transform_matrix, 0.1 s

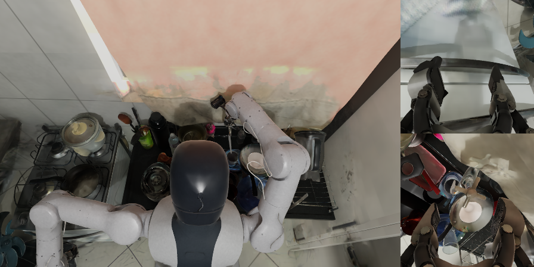R 531 -154 351, 33 3 -94, 66 -72 20, 75. L -96 669 2, 26 27 -93, -46 88 13, 60. Camera -119 -23 1280, 52 3 -85, 4 -100 -1
right matrix: 0.677 0.659 0.328 0.531 0.689 -0.724 0.032 -0.154 0.259 0.204 -0.944 0.351; gripper: 0.075
left matrix: -0.853 -0.455 0.255 -0.096 -0.390 0.881 0.269 0.669 -0.347 0.130 -0.929 0.002; gripper: 0.060

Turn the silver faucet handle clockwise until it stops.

right matrix: 0.675 0.657 0.336 0.504 0.688 -0.725 0.035 -0.156 0.266 0.207 -0.941 0.385; gripper: 0.076
left matrix: -0.853 -0.455 0.255 -0.095 -0.389 0.881 0.269 0.669 -0.347 0.130 -0.929 0.002
